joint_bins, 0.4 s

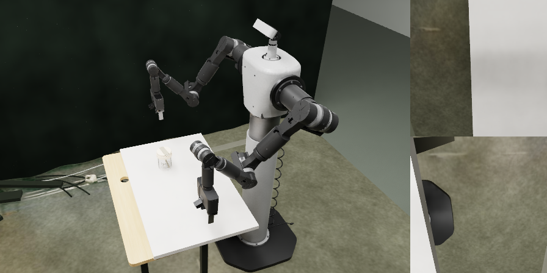R joints -64 73 99 -109 16 139 -4, 468 -428 137, -5 1 -100, -1 -100 -1, 80. L joints -120 -106 88 -108 24 135 12, 486 438 149, 2 3 -100, -1 -100 -3, 80. Camera 875 1470 1290, -28 -77 -56, -94 35 0

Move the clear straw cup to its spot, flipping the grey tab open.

121 132 130 128 139 117 113 255 129 128 128 127 128 128 129 255
